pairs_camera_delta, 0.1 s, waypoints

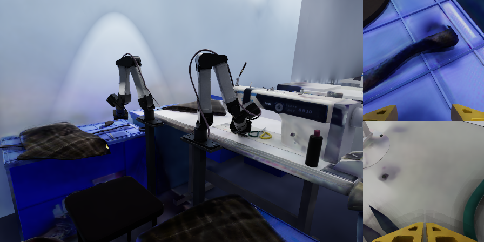R 327 52 1242, 31 35 88, 92 13 -38, 1. L -436 -15 1668, -18 43 88, 97 -5 22, 39. Camera 410, 1 -96 -28

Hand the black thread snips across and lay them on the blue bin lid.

R: position x=-23 y=+8 z=-17 rotation rx=-1.3 ry=+0.8 rz=-0.2 grip=+1 | L: position x=+81 y=-67 z=+53 rotation rx=+4.1 ry=+14.3 rz=+3.8 grip=+1
